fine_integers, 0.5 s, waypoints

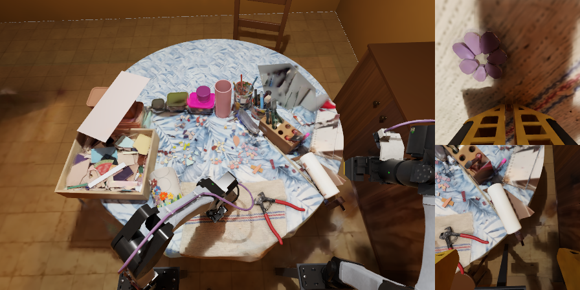R 273 -361 310, 47 -1 -88, -3 -100 -1, 93. L 227 85 17, -1 1 -100, -78 -63 0, 4. Camera 38 53 904, 48 1 -88, -2 -100 -2
27348,-36089,31002,-30459,570,-7604,9300,22652,8505,1739,-28343,13518,216,358

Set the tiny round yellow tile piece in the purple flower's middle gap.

27345,-36086,31006,-30457,569,-7605,9300,25944,6290,4690,-28291,13540,293,0
